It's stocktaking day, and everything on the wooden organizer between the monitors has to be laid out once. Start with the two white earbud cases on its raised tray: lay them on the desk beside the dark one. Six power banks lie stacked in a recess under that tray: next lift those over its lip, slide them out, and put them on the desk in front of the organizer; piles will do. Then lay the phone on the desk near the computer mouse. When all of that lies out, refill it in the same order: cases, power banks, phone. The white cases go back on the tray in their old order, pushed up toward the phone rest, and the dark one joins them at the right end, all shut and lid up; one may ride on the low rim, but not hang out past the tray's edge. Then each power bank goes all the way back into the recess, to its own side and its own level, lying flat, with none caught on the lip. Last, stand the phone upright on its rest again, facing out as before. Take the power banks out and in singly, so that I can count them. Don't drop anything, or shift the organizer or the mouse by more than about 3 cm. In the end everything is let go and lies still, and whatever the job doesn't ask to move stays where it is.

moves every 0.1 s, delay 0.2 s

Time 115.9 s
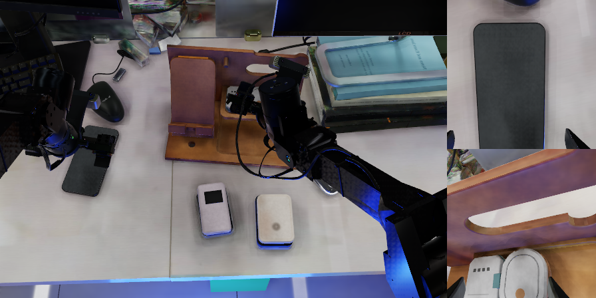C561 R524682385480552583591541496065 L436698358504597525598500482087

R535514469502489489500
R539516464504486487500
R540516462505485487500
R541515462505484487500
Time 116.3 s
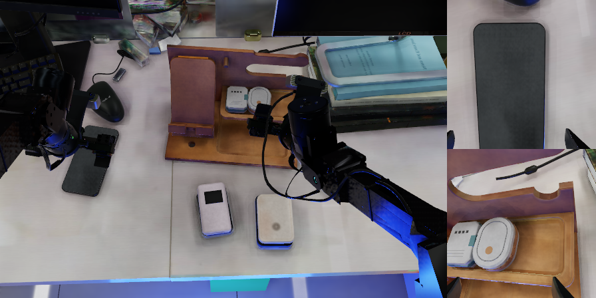C561 R535687372474555580595531510072 L436698358504597525598500482087

R540515461505483486500
R539516460505482486500
R537517461505483486500
R535517461504483487500
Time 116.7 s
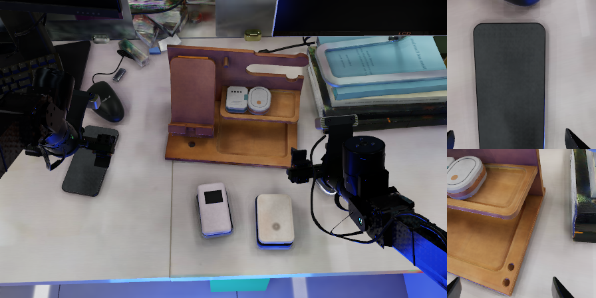C561 R549694358467556576594518527072 L436698358504597525598500482087

R527513470504486489500
R519511478502489492500
R510506488501494495500
R505503494500498497500
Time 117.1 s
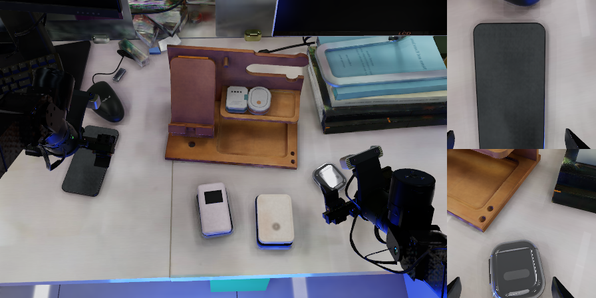C561 R561699345460557572588503547072 L436698358504597525598500482087

R503502498
R503503498
R503503498
R503503498
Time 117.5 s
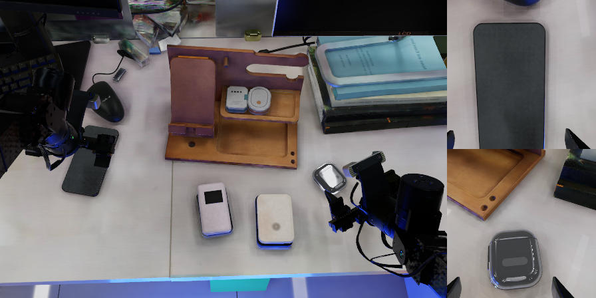C561 R562700343459557571587502549072 L436698358504597525598500482087

R503502499
R502501500
hold
hold
R497508508500496500500
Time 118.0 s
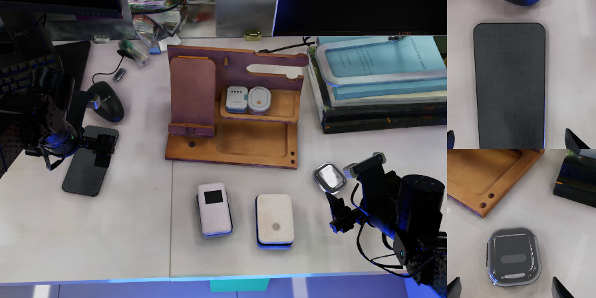C561 R562700343460558571588501548072 L436698358504597525598500482087

R493516516500491500500
R491515519501490501500
R491510519503492501500
R492508516503496500500
R492508513
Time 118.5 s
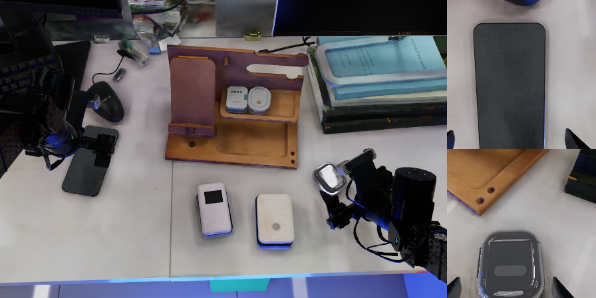C561 R560707349454559566583503556072 L436698358504597525598500482087

R495504509
R498500506
R499498504501501501465
R498498503500501501465
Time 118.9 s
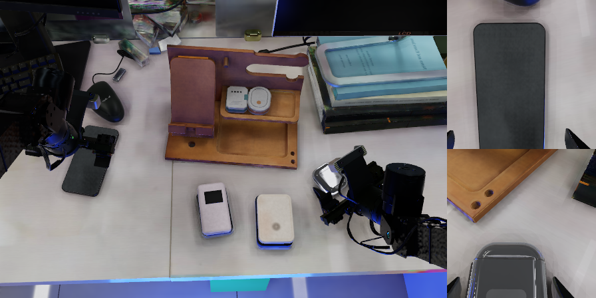C561 R558710351453559566582501558072 L436698358504597525598500482087

R499498502500500501479
R499499502500500501483
R499499501501500501483
R499498501501500501483
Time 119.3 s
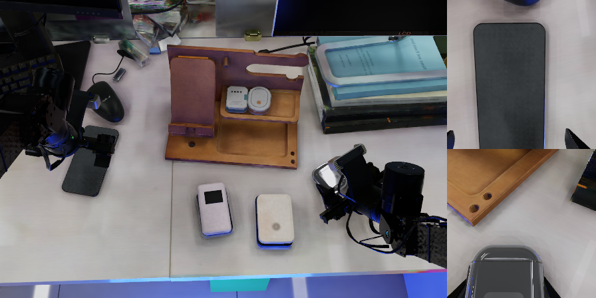C561 R558710352453559566582502557055 L436698358504597525598500482087

R500493500
R500487499
R501485499
R501487498
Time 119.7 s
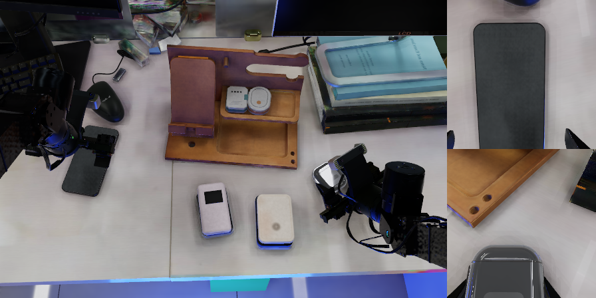C561 R558708352453558566582502557055 L436698358504597525598500482087

R501494498
R500497499
hold
R500498500
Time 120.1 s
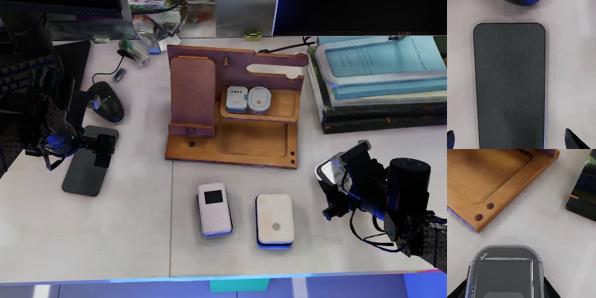C561 R559705351453558566582502557055 L436698358504597525598500482087

R500498500
R500498500
hold
hold
hold
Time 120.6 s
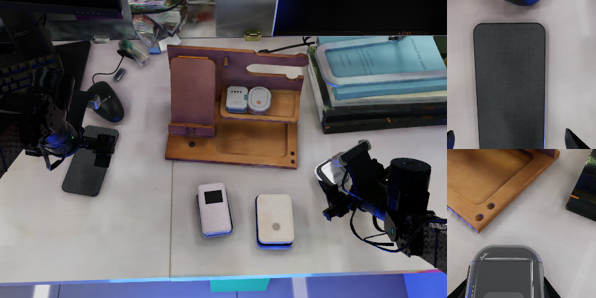C561 R559705351452558566582502557055 L436698358504597525598500482087

R500488502501501499490
R499477504
R495469512501507499490
R492470517499513500490
R486474527498520501490
R484478536498526501490
